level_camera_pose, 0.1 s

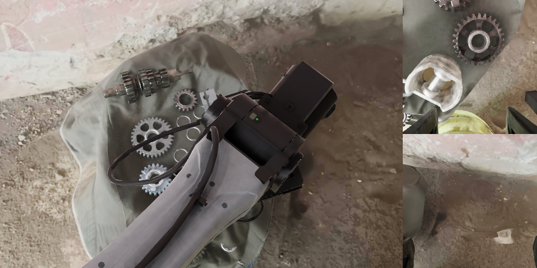R 329 460 312, -16 87 47, 94 -1 33, 98. L 63 681 152, 8 99 8, 95 -10 30, 55. Camera 764, 0 95 30, 100 0 0
R582615328484587547594499533098 L516670288508599508595490530055

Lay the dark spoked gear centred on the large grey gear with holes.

R582615328484587546594500533098 L517673300505600507600495496073
